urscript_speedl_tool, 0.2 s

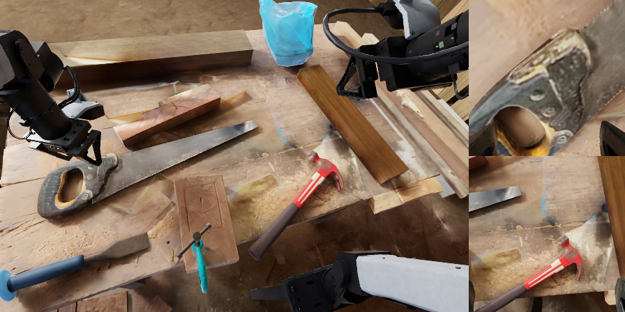R 252 247 299, -12 89 44, 96 0 27, 98. L -273 496 267, 17 98 -12, 95 -20 -23, 73. Camera 567, 11 85 51, 99 -13 0

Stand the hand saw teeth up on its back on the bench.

speedl(in_tool([0.000, 0.000, 0.000, 0.00, 0.00, 0.00]), a=5) # right
rq_move(0) # right
speedl(in_tool([-0.095, -0.073, 0.013, 0.09, -0.42, -0.54]), a=5) # left
rq_move(77) # left
